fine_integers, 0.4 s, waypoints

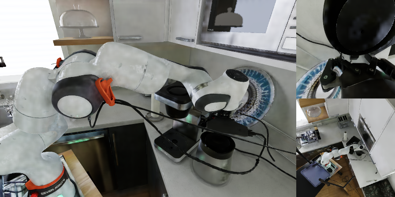R 628 -376 142, 28 19 -94, -53 85 2, 87. Camera 26 -571 601, 61 66 -44, 72 -69 -2
62849,-37644,14205,-7712,26989,1571,8720

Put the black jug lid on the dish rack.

60801,-39603,20456,-4316,27547,808,8660
